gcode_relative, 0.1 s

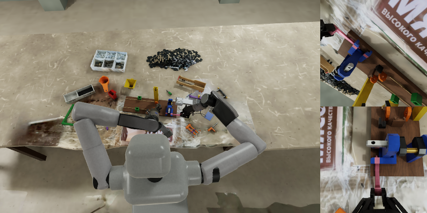R 417 -183 34, 11 49 -87, 98 -18 2, 13. L 432 -8 117, 72 -5 -69, -37 82 -44, 40. Camera -122 -22 1145, 48 -1 -88, -5 -100 -1

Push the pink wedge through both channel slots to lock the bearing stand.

T1 G91 G1 X0.9 Y5.2 Z-0.1 A0.0 B0.0 C0.0 S0.0
T2 G91 G1 X0.0 Y0.0 Z0.0 A0.0 B0.0 C0.0 S39.6
